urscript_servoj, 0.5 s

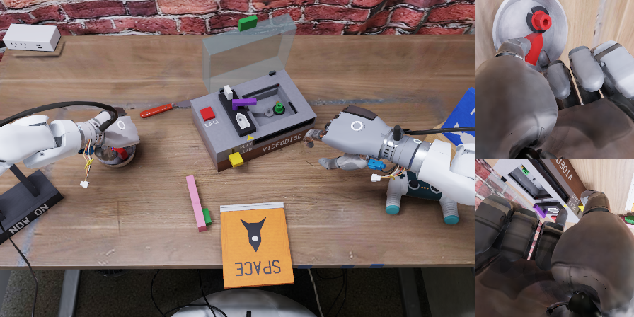R joints -1 -83 -84 -112 -36 18 -17, 505 -148 164, 36 24 -90, -71 -56 -43, 28, tips -60 -146 234, -57 -181 234, -28 -145 134, -8 -148 132, 10 -153 129. L joints 16 62 55 -85 68 -31 -3, 593 312 27, 31 41 -86, 79 -61 -1, 12, tips -63 155 216, -64 177 217, -32 146 134, -10 144 129, 6 152 117. Camera 40 13 880, 53 1 -85, 1 -100 0
servoj([-0.0126, -1.4549, -1.4581, -1.9604, -0.6260, 0.3202, -0.3051]) # right
rq_move(179) # right
set_thumb([-0.060, -0.146, 0.234]) # right
set_index([-0.057, -0.181, 0.234]) # right
set_middle([-0.028, -0.145, 0.134]) # right
set_ring([-0.008, -0.148, 0.132]) # right
set_little([0.010, -0.153, 0.129]) # right
servoj([0.2832, 1.0859, 0.9682, -1.4793, 1.1868, -0.5493, -0.0559]) # left
rq_move(223) # left
set_thumb([-0.063, 0.155, 0.216]) # left
set_index([-0.064, 0.177, 0.217]) # left
set_middle([-0.032, 0.146, 0.134]) # left
set_ring([-0.010, 0.144, 0.129]) # left
set_little([0.006, 0.152, 0.117]) # left

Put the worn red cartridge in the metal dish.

rq_move(174) # right
set_index([-0.057, -0.180, 0.234]) # right
set_middle([-0.028, -0.144, 0.134]) # right
servoj([0.2856, 1.0882, 0.9683, -1.4840, 1.1863, -0.5482, -0.0524]) # left
rq_move(179) # left
set_thumb([-0.067, 0.149, 0.218]) # left
set_index([-0.066, 0.182, 0.218]) # left
